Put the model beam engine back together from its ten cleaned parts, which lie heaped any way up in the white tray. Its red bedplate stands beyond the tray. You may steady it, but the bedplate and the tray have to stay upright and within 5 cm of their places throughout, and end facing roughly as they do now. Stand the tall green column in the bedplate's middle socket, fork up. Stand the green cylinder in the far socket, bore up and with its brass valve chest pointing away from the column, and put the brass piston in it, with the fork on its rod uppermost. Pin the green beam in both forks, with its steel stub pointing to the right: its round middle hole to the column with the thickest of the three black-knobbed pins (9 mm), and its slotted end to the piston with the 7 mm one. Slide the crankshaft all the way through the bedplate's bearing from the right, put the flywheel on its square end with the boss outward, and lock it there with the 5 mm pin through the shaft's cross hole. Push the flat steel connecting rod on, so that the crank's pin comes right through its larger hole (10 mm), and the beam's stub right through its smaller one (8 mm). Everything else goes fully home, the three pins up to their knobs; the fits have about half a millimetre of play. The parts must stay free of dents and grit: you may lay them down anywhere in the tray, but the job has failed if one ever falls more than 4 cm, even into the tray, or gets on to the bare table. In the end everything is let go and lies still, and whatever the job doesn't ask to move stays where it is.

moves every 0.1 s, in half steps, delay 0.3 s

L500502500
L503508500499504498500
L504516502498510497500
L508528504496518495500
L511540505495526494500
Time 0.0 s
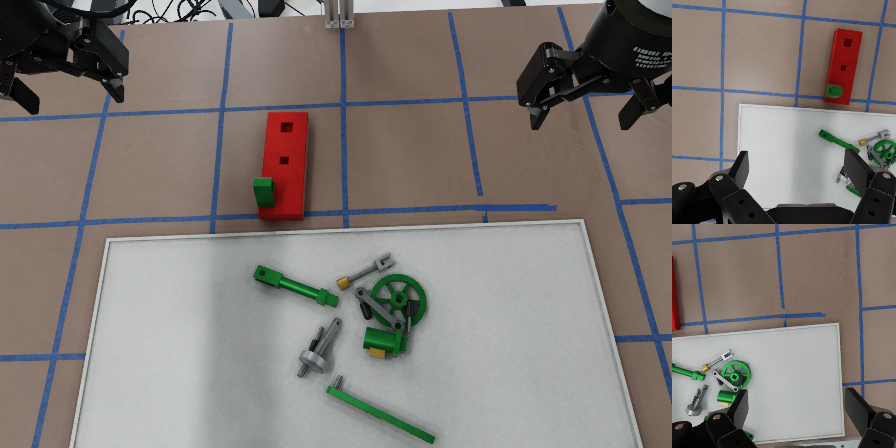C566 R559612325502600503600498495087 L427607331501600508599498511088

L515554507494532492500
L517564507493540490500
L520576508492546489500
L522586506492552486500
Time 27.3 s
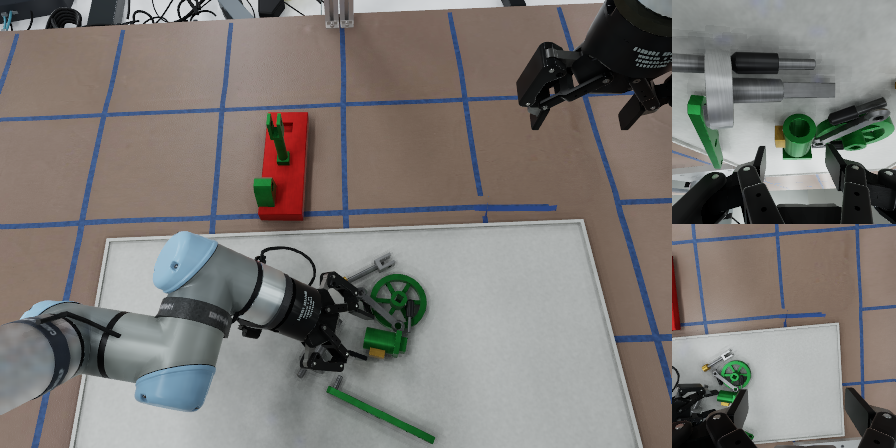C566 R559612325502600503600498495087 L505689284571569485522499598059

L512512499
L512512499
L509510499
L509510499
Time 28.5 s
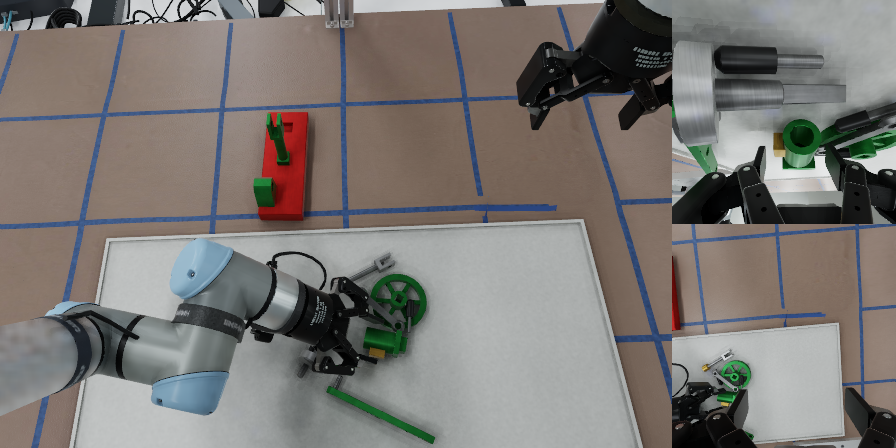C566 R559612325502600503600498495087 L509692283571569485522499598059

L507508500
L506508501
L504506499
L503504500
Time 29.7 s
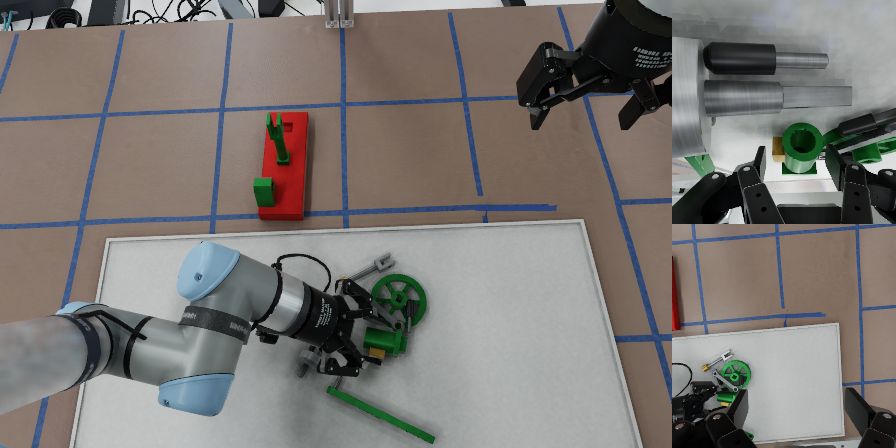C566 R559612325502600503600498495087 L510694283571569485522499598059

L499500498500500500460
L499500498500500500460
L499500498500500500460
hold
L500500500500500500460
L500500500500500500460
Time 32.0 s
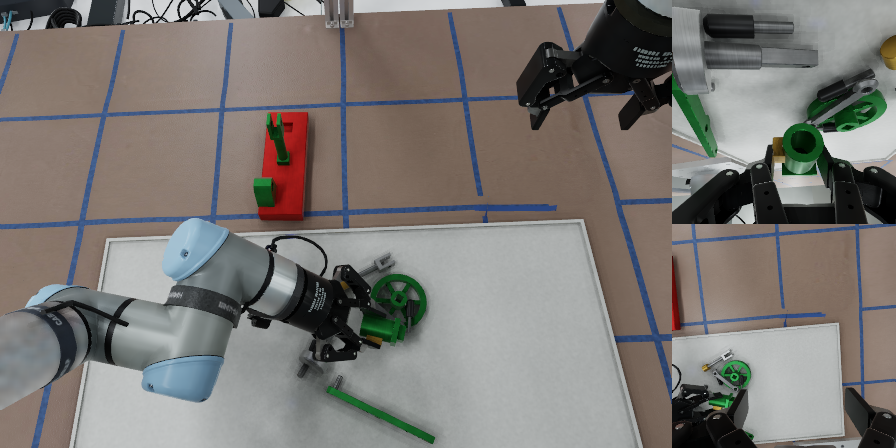C566 R559612325502600503600498495087 L508679289570569484528494596043

L477436554454452511490
L488462531420418518490
L494480516398394522490
L497490510385382526490
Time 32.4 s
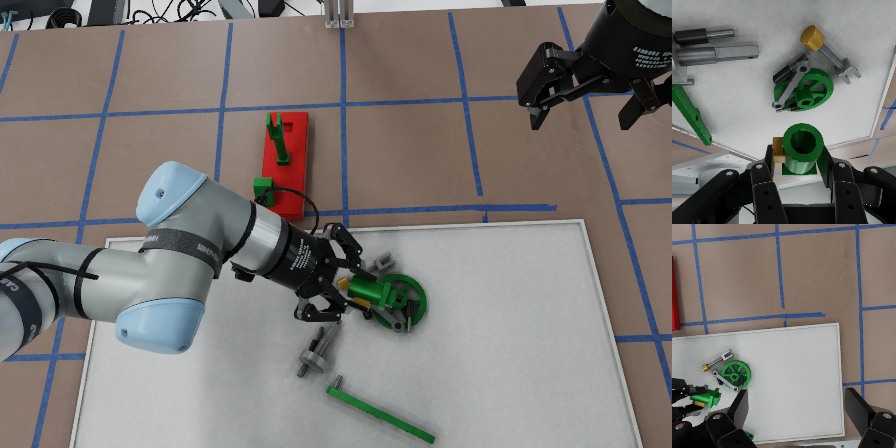C566 R559612325502600503600498495087 L504669298570570485530491595043

L499494506379378528490
L498496504377374527490
L500498503374372527490
L498498501372370528490
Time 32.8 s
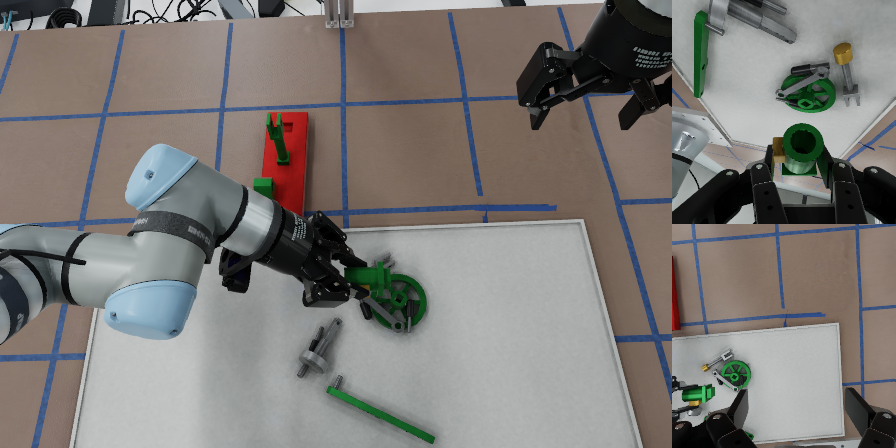C566 R559612325502600503600498495087 L503667300569570485486534593043

L500498500369368528490
L500498500399396521490
L500498500427426515490
L500498500455452510490
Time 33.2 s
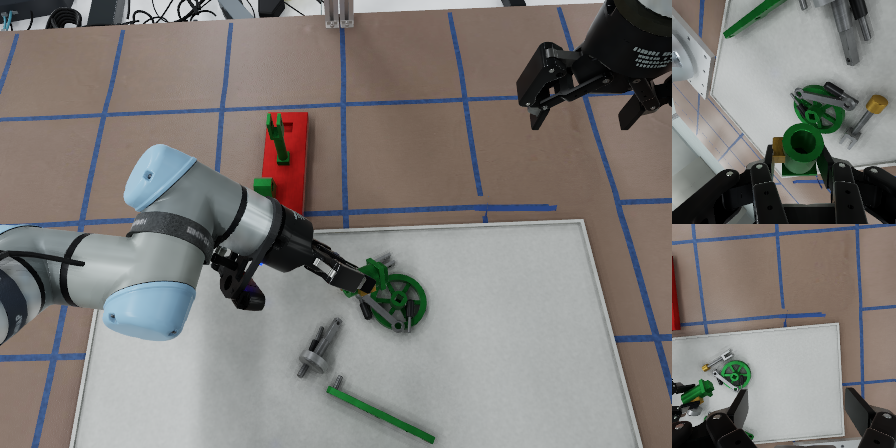C566 R559612325502600503600498495087 L503666300569570485443566549043

L501498502476474505490
L501498502488488504490
L501498502494494502490
hold
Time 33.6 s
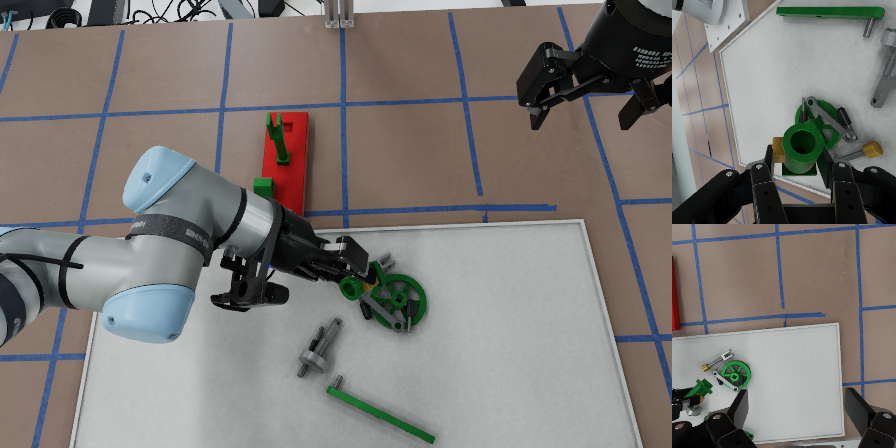C566 R559612325502600503600498495087 L503666300569570485430571508043

hold
hold
hold
hold
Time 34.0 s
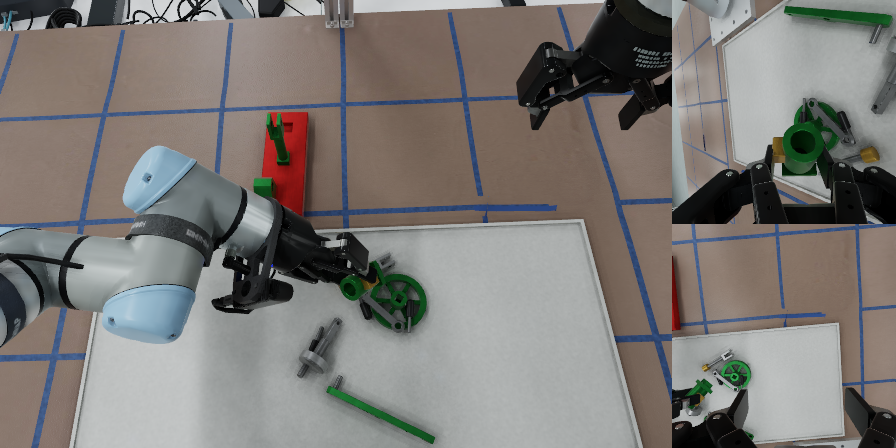C566 R559612325502600503600498495087 L503666300569571485429570505043

hold
L498500504
L495496521496494501490
L491490546487486502490
L483482576478474504490
L477476608469464505490
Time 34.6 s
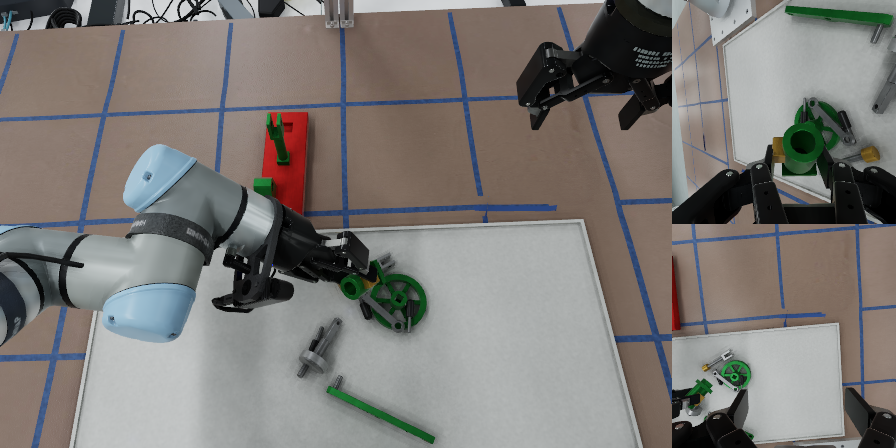C566 R559612325502600503600498495087 L503666300569571485429570505043

L469468635460452506490
L460462660453444510490
L449458679445436510490
L439454692441430510490
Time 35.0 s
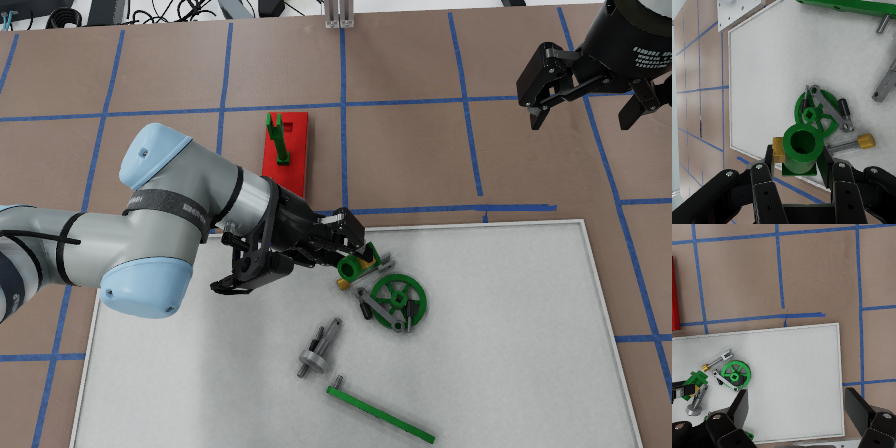C566 R559612325502600503600498495087 L501663313570570486428568487043

L429452702437424511490
L418450705433420509490
L408448704431418510490
L402450699430418509490
